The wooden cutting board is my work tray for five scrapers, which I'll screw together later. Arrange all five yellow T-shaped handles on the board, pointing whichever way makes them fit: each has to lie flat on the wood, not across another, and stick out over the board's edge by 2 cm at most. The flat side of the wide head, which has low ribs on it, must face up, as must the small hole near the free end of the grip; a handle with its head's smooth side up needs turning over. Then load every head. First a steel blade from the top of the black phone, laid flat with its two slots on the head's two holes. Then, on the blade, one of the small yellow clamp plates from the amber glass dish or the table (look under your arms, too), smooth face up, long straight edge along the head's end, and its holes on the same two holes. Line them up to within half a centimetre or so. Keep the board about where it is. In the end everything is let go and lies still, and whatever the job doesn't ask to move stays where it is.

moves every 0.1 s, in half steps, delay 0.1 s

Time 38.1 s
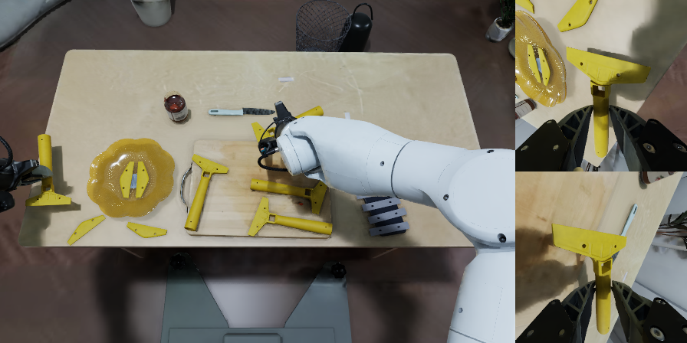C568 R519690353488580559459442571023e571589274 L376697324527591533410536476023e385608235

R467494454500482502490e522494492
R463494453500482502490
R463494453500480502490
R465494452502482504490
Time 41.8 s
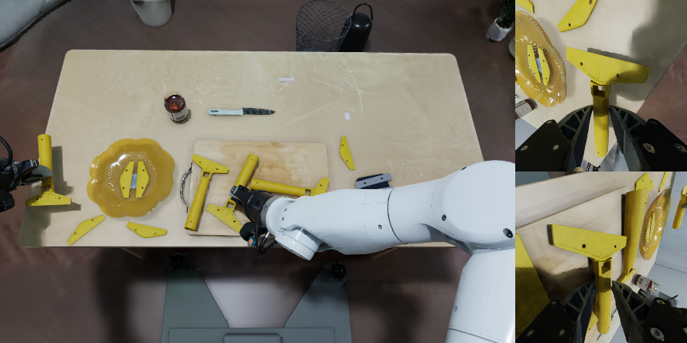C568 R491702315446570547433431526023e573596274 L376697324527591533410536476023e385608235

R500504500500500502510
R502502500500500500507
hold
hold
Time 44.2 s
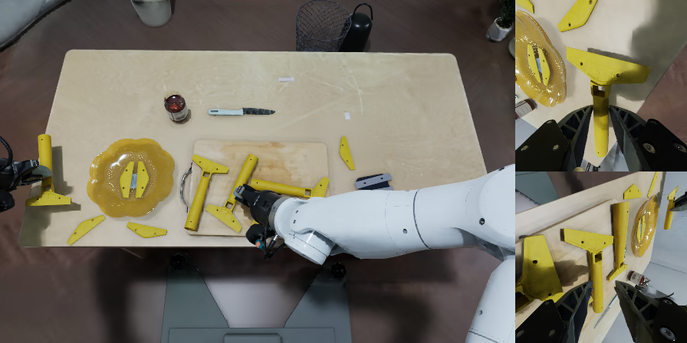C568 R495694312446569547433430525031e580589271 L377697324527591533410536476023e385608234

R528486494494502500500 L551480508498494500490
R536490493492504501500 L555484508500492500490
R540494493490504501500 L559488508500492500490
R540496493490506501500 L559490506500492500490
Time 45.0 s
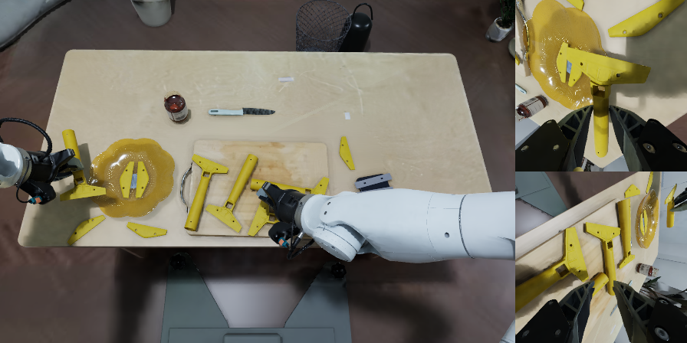C568 R508691310447574542436433538027e590584264 L397693327522592534414534463023e383606231

R540498493490506501500 L559492508500492500490
R539500491488506501500 L563492512500492500490
R540500493490506501500e530498474 L565492509500492500490
R540500493490506499500e530500474 L565492509500492500490
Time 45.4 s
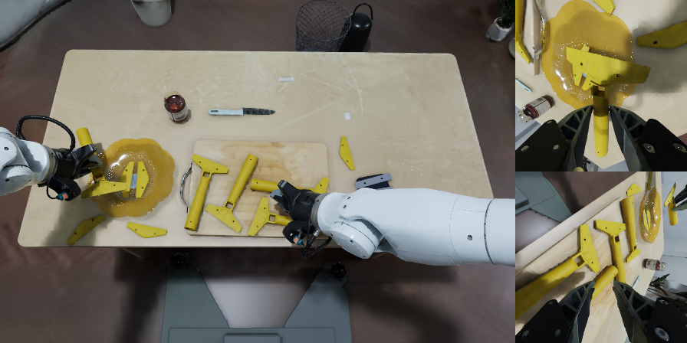C568 R516691309448577538438436546027e595582260 L408692328518592535417533456023e384606232

R536500493488506501500 L563494510500492500490
R534496496490506501500 L563494512502490500490
R540500495490508501500 L565494509502490500490
R540500493490508501500 L565494507500492498490
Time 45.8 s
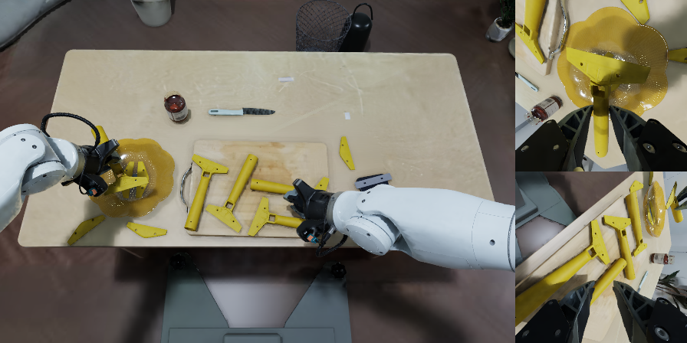C568 R523691307450579534441440553027e600582255 L420691330515592536420533449023e385608235

R542502493490506499500 L565494509500492498490
R540502495490506499500 L563494512500492500490
R540502495490508501500 L565496509500492500490
R540502495490508501500 L565496509502492498490
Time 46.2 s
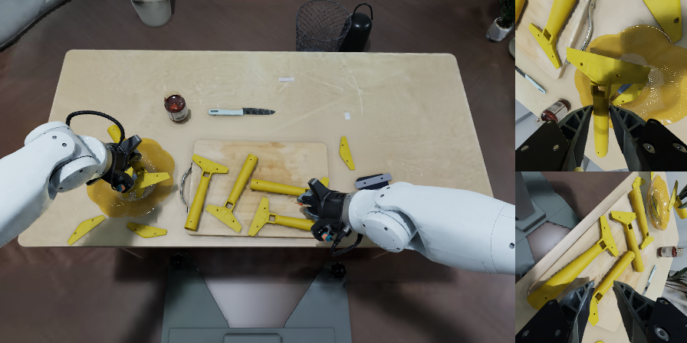C568 R531691305452582530443444560027e604581251 L431690332512592537424533443023e388610240

R540502495490508501500 L565496509502492498490
R540502495490506499500 L563496508500490500490
R540502495490506499500 L565494509500490500490
R540502495490508501500e518506477 L565494509502492498490
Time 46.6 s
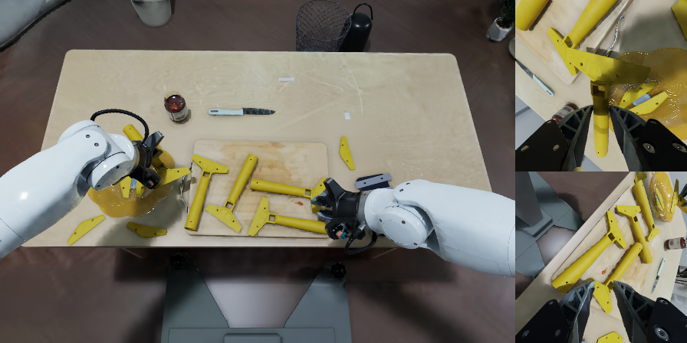C568 R539692304453584526446449567027e607581247 L443690333509592538429533437023e391613246

R540504495490508501500e518508477 L565496509502492498490
R536502495490508501500 L563496508500492500490e532530532
R536502495490508499500 L565496507502492500490e534530532
R538502495490508499500 L563500508502490498490
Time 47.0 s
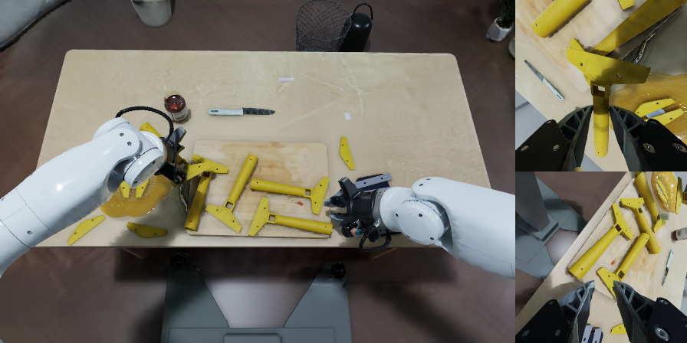C568 R547693303454586522450454574027e610582243 L454689335506592540434533433023e397618253

R538504495490508499500 L563502506500490498490
R540504493490508499500 L561500508500490498490
R540504493490506499500 L561500508500492500490
R540504495492506499500 L561500508502490500490
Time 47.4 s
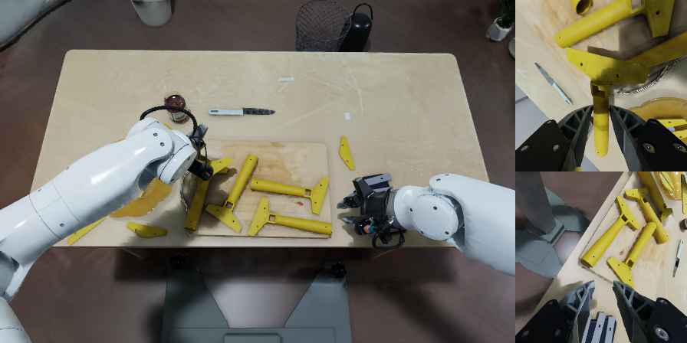C568 R554694301456588518453461579027e611582241 L466689337504591540440534428023e404622259

R540504495492508499500e511510483 L561500508502490500490
R538506493490508499500e511510485 L561502508500492500490
R534506496490508501500 L561500508502492500490
R536506495490508501500 L561500508502490500490
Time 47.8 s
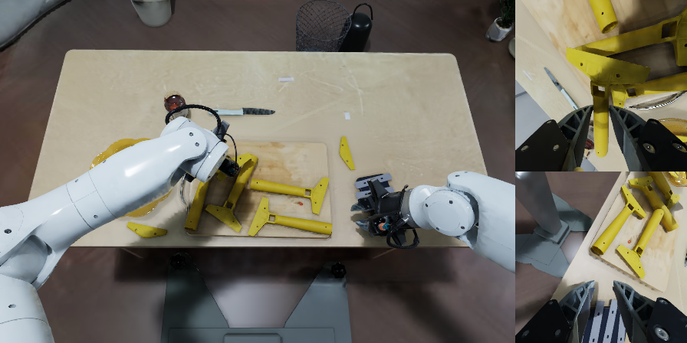C568 R562695300458590514457467584027e613583238 L478689338500591541446535424023e414624266

R538508493490508499500 L561502508500490500490
R539508491490508497500 L561502508502490500490
R537508491490508499500 L561502508502490500490e552490530
R536508493492508499500 L561502506502490500490e554486530
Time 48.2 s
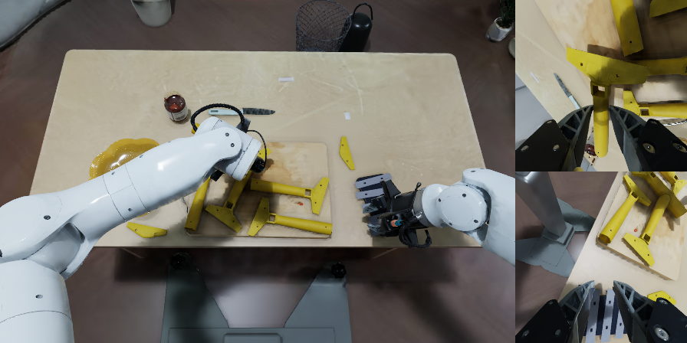C568 R569696299460591510462473588027e613583238 L489690340497591542452536420023e424625271

R534508496492508497500 L557498512504492500490
R531510492490508499500 L559502510502492500490
R528510494490508499500 L559504508502490500490
R526510492490508497500 L561504506502490500490
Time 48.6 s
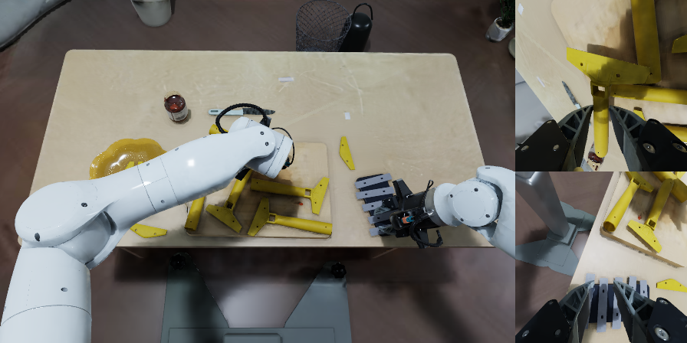C568 R576698298461592507467479592027e613584238 L500690341495590543459537417023e436624276

R522508494490506497500 L559504506502490500490
R522508494490506497500 L555504506502490500490
R518508495490508499500 L549504507502490500490
R516508495490508499500e498510506 L542504505504490500490
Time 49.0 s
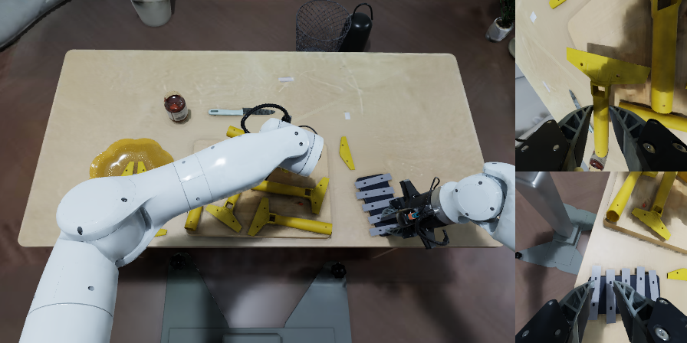C568 R581699297463593502472487595027e613584239 L511691343492589544465539415023e448625277

R510504497494504498500 L526502502502494500490
R506504502496504498500 L522504502502494500490
R508504499494506498500 L520506505502492500490
R506504500494504498500 L520504501
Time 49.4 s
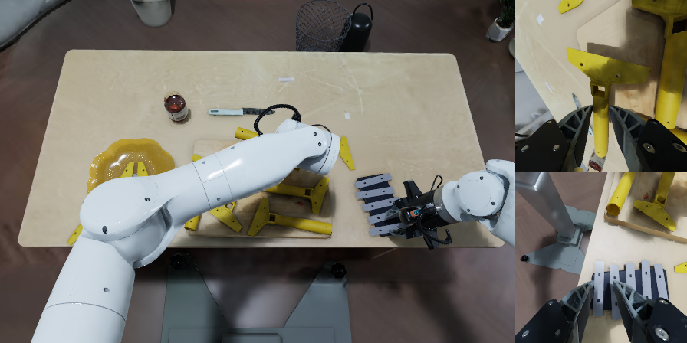C568 R583700296464593499475492597027e612585240 L517691344489589545470540413023e455625277

R504504500494504498500 L516504501502494500490
R504504500494504498500 L516504501502492500490
R504504500496504498500 L516504499
R504504500496504498500 L512504501502494500490
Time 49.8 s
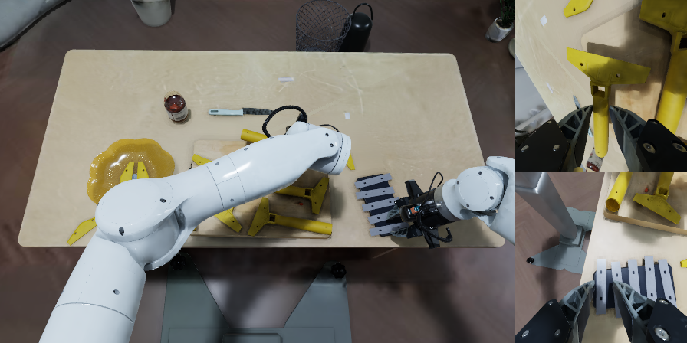C568 R584701296465594496478496598027e611585242 L520692344488588545474541413023e460625277

R504504498496504498500 L512506503504492500490
R504504500 L512504499
R502504500498502498500 L510506499
R500506500 L508508501500496500490
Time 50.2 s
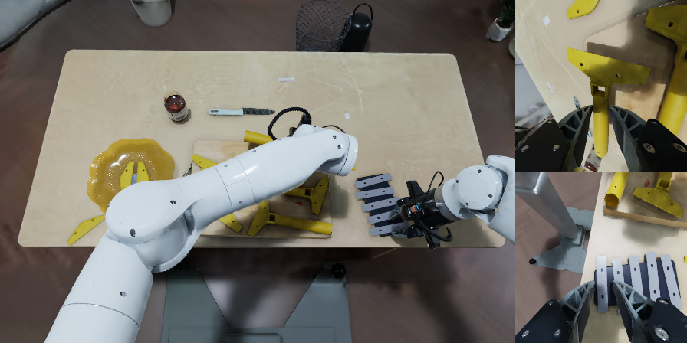C568 R585702296466594495480499598027e611586243 L522693344486588546477542412023e463626276

L506506500
L504502498
hold
hold
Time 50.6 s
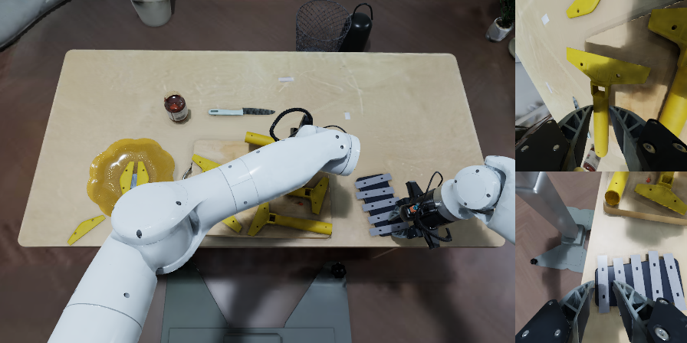C568 R585703295467594494481500598027e610586244 L522694344485588546479542412023e465626276

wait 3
R500502500 L502506500500502500506
R500506500 L502512500
R498508498 L502516500
R498508498498498500500 L500516500
R498508498 L500514498
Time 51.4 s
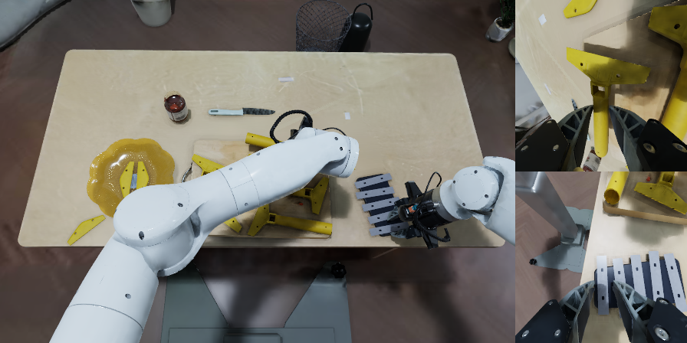C568 R585704295467594494481500598027e610587244 L523696344485588546478543412023e465627275

R500508500 L500516498
R500510498 L500516500
R500510500 L500516498
R500508498 L500512498e503520490
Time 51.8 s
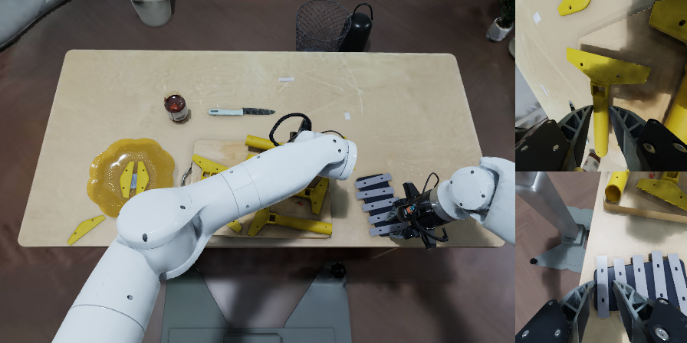C568 R585705295467594493480500598027e609587245 L523699344485588546478543412023e466629274

R500508500 L502514500e505520488
R500508500 L504520494
R500506500 L500514498
R500504500 L500510498
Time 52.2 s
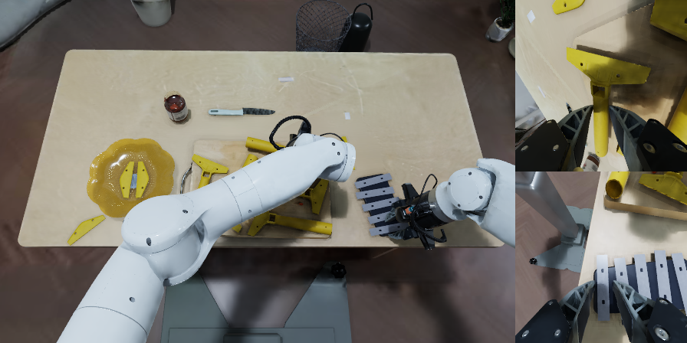C568 R585707295467594493480500598027e609588246 L523701344485588546478543412023e467632273

R500504500 L500512500
L500512500
R500502500 L500510498
R498504500 L502506498e503514490
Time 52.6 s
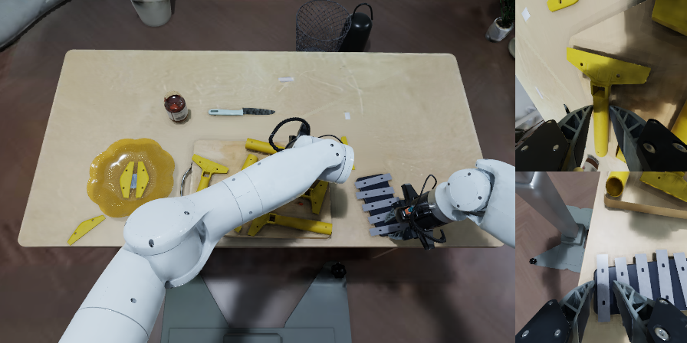C568 R585708295467594493480500598027e609589246 L522703344485588546478543412023e468633272

R498504500 Le503514490
L502506494
R500502500
R500504500
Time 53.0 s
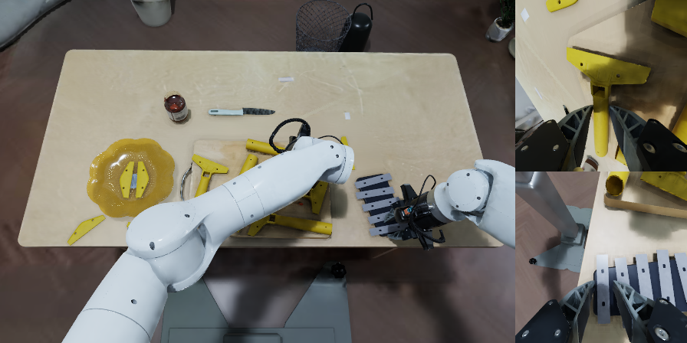C568 R585708295467594493480500598027e609589247 L523704344486588546478543412023e468634271

R500504500
R500504500
R500500500
hold
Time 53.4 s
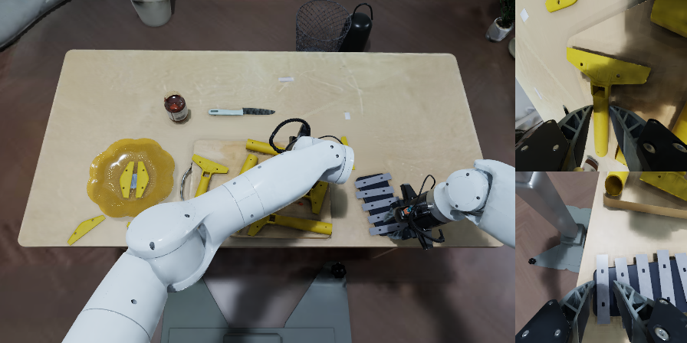C568 R584708296467594493480500598027e609589247 L523704344486588546478542412023e468634271

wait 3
R500502500
R500502500500500500495 L500500500500500500514
R500502500500500500495 L500500500500500500511
R502502500500500500491 L500500500500500500507
R502500500500500500491
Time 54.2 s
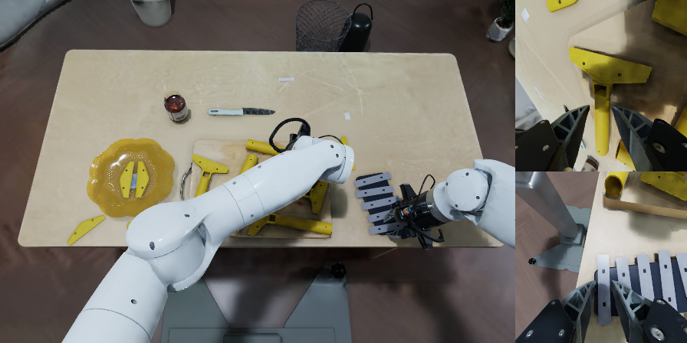C568 R584708296467594493480500598022e608589247 L523704345485588546478543412033e468634271

R500500500500500500491
R500502500500500500492
R500502500500500500495
R500502500500500500495
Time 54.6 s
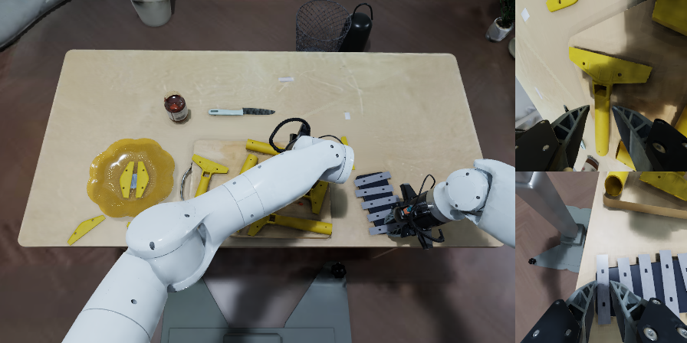C568 R584708296467594493480500598017e609589247 L523704345485588546478543412033e468634271

R500494500500500500506 L503488492
R500484500 L505474486
R500458500 L505448490
R502438500 L504430496
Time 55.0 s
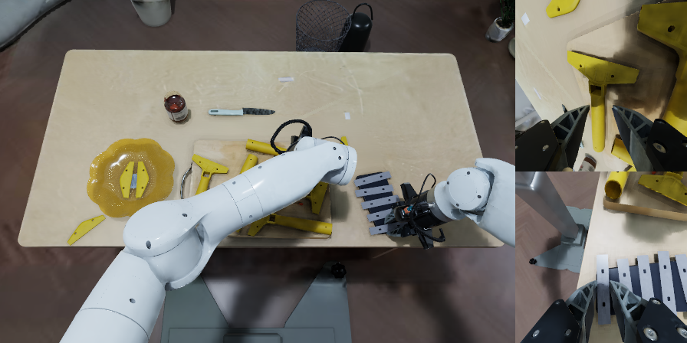C568 R584706295467594493480501598017e609588246 L523701341485589544479541411034e467633272

R500458504 L502450504
R500486504 L501478508
L498494506
L500494504
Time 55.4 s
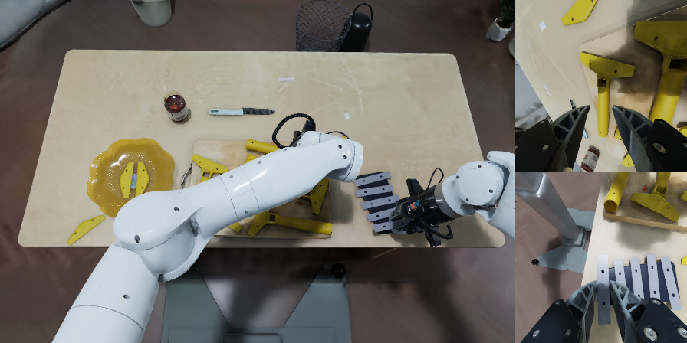C568 R584700296467594493480500598017e611585243 L524694341486588545478541412034e465630274

L500496504
hold
hold
R484488505 L482490499500502500511
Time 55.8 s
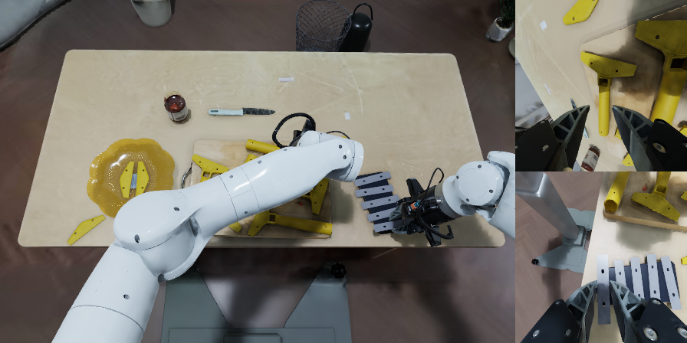C568 R584700296467594493480500598017e610584243 L524694341485588545478542412034e464630274

R467478510500502500500 L466482496498506502511
R449478520500506500500 L448484498494510504506
R443482522500506500500 L446490496492514507500
R441486520500506500500 L442494496492516507500
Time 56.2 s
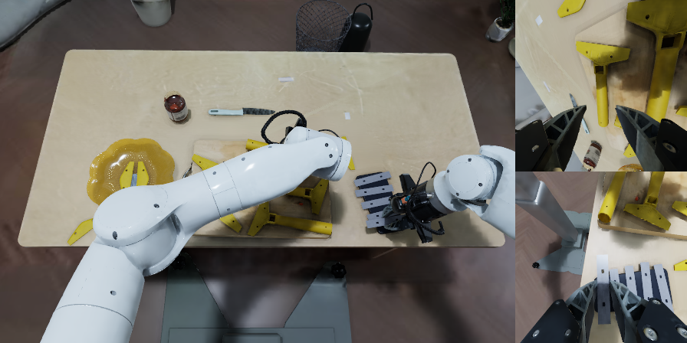C568 R578696298467594493483501599017e609583244 L517691340486589544472539412044e456629276

R441488520500506502500 L441496494492516507500
R441490520500506502500 L441498494490516505495
R441492520500508500500 L441498494490516505495e438474504
R439492520500508500500 L441498494492516505500e440468504
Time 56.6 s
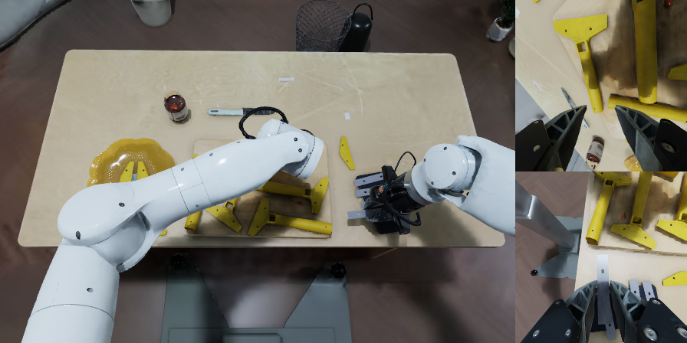C568 R567694302467594495489502599017e606582249 L506691338488591539460532414041e445627276

R439494518498506500500e485510521 L438496498494518506500
R441496518498506500500e485514521 L440500496492518507500
R439496518500508502500 L441500494492516505500
R439494520500508502500 L443500494492516505500e450468496
